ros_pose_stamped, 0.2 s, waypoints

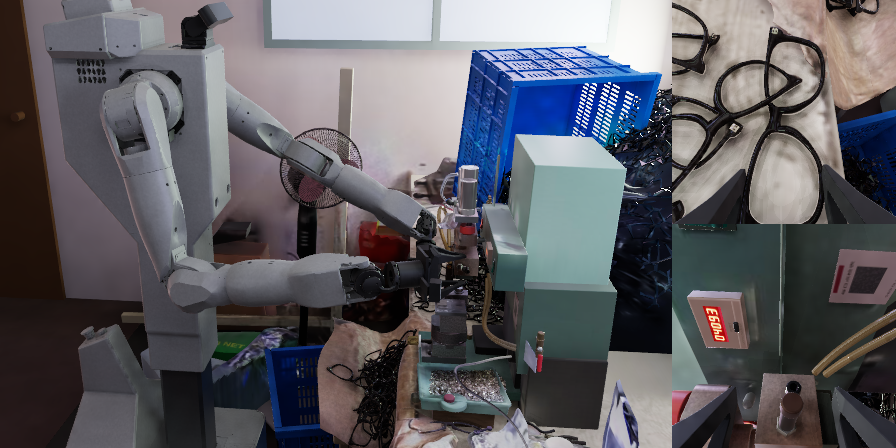R 750 -326 310, 95 31 1, 1 0 -100, 59. L 687 176 22, -1 -74 -67, -100 1 1, 48. Camera 642 -1749 927, -11 93 -34, 99 11 0
right_pose: {position: {x: 0.7500, y: -0.3257, z: 0.3103}, orientation: {x: -0.571, y: 0.411, z: -0.417, w: 0.575}}
right_gripper: {position: 0.0595}
left_pose: {position: {x: 0.6871, y: 0.1755, z: 0.0221}, orientation: {x: 0.645, y: -0.648, z: 0.282, w: 0.289}}
left_gripper: {position: 0.0477}

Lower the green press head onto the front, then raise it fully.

right_pose: {position: {x: 0.7501, y: -0.3259, z: 0.3107}, orientation: {x: -0.571, y: 0.411, z: -0.417, w: 0.575}}
right_gripper: {position: 0.0599}
left_pose: {position: {x: 0.6859, y: 0.1855, z: 0.0521}, orientation: {x: 0.647, y: -0.645, z: 0.286, w: 0.289}}
left_gripper: {position: 0.0301}
